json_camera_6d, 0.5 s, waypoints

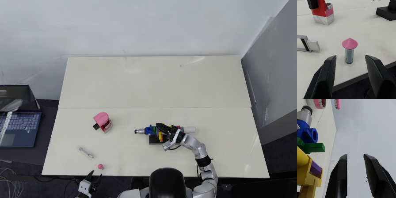R 47 129 988, -87 -40 30, -10 -45 -89, 22. L -260 378 1031, 39 -68 62, 92 35 -20, 40. Camera 1138, -1 -45 -89
{"right": {"position": [0.047, 0.129, 0.988], "rotation": [-0.485, 0.801, -0.350, -0.097, -0.447, -0.889], "gripper": 0.022}, "left": {"position": [-0.260, 0.378, 1.031], "rotation": [0.079, -0.646, -0.760, 0.915, 0.349, -0.201], "gripper": 0.040}}

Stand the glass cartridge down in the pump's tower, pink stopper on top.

{"right": {"position": [0.047, 0.129, 0.988], "rotation": [-0.486, 0.801, -0.350, -0.097, -0.448, -0.889], "gripper": 0.021}, "left": {"position": [-0.244, 0.359, 1.065], "rotation": [0.078, -0.647, -0.759, 0.916, 0.348, -0.202], "gripper": 0.034}}
